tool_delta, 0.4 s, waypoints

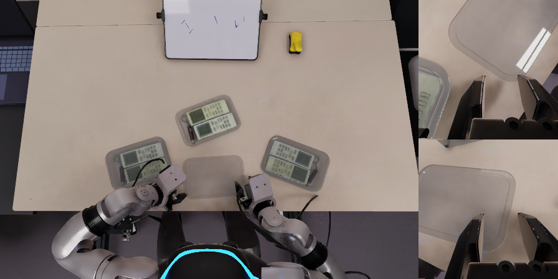R 80 815 52, -34 67 66, 93 15 33, 35. L -94 811 33, 48 86 19, 59 -16 -79, 36. Camera 846, -2 98 21, 100 2 0

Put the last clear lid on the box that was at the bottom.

R484504516499500499501 L490494519501500501499
